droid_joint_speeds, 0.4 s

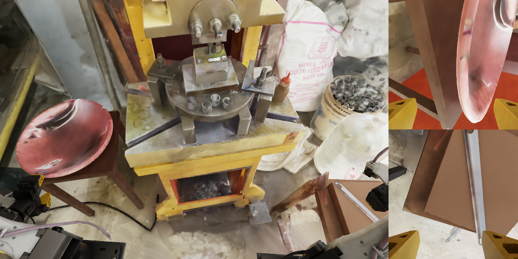R joints -55 131 77 -40 -2 -81, 222 -575 623, 0 7 -100, 45 -89 -6, 52. L joints 75 130 32 35 54 -32, 202 528 623, 85 6 -53, 53 2 85, 66. Camera -34 -43 1351, 56 8 -82, 7 -100 -4

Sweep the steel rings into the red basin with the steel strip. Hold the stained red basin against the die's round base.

[-0.05, 0.29, 0.10, 0.20, 0.04, -0.20, 0.45, 0.00, 0.00, -0.01, 0.04, -0.01, -0.02, 0.30]
